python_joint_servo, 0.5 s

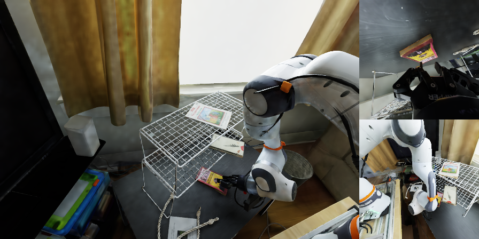R joints 14 71 -15 -127 157 107 -154, 440 10 67, 70 33 -63, -24 94 24, 45. Camera 47 461 868, 72 -32 -62, -36 -93 7
arm.servo_j([0.243, 1.243, -0.262, -2.215, 2.741, 1.869, -2.688])
arm.gripper.move(0.045)

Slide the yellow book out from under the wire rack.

arm.servo_j([0.213, 1.420, -0.324, -1.998, 2.701, 1.751, -2.724])
